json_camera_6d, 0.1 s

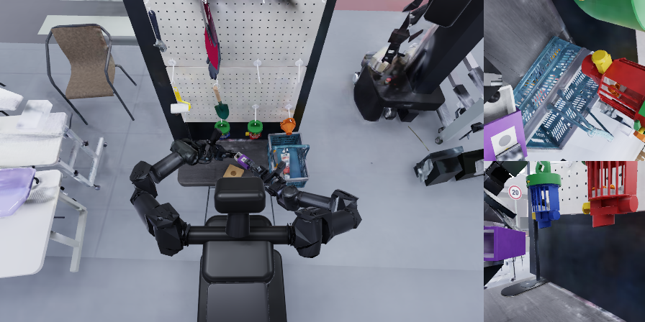R 31 15 1396, -70 -54 46, 12 55 82, 30. L -42 -35 1437, 82 10 57, 43 54 -72, 0. Camera 1480, 0 -46 -89
{"right": {"position": [0.031, 0.015, 1.396], "rotation": [0.703, -0.633, 0.324, 0.119, 0.554, 0.824], "gripper": 0.030}, "left": {"position": [-0.042, -0.035, 1.437], "rotation": [0.378, -0.837, -0.396, 0.433, 0.538, -0.723], "gripper": 0.000}}

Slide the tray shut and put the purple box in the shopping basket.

{"right": {"position": [0.031, 0.015, 1.396], "rotation": [0.703, -0.634, 0.323, 0.119, 0.553, 0.825], "gripper": 0.000}, "left": {"position": [-0.035, -0.029, 1.432], "rotation": [0.381, -0.835, -0.396, 0.412, 0.537, -0.736], "gripper": 0.000}}
